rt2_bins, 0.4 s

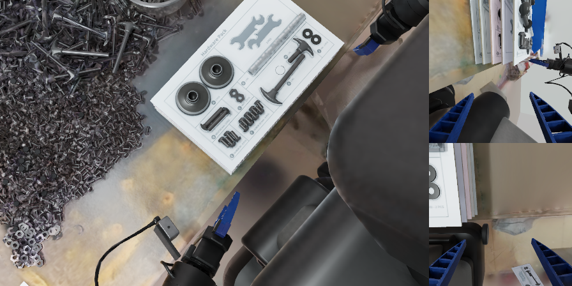R 164 -425 102, 18 0 -98, 0 -100 0, 102. L 147 54 87, 22 -91 -34, 2 -34 94, 85. Camera 152 99 1002, 12 -13 -99, -74 -67 0

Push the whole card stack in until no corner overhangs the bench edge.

0 131 119 158 128 128 128 0 128 126 128 128 127 128 1
